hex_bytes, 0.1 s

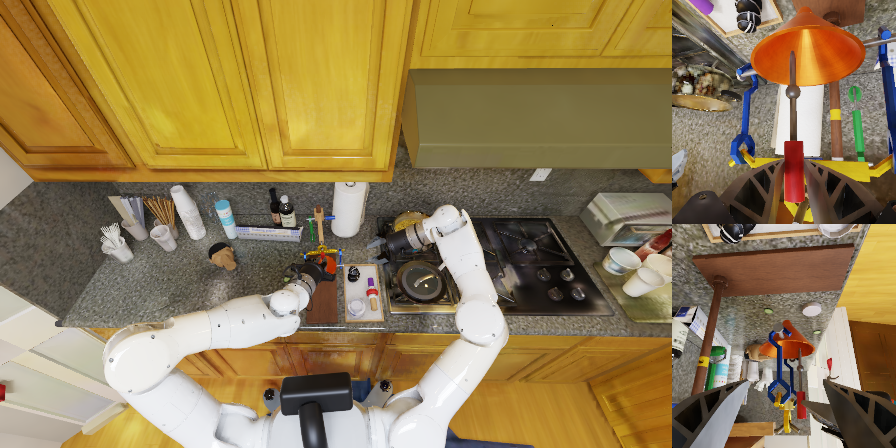R 106 824 611, -80 59 5, -7 -1 -100, 52. L -57 816 589, 26 41 87, -95 -2 30, 13. Camera 1111, -1 74 68, 100 1 0

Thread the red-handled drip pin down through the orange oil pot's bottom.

80080080080080080055581880B81B800800800FFF
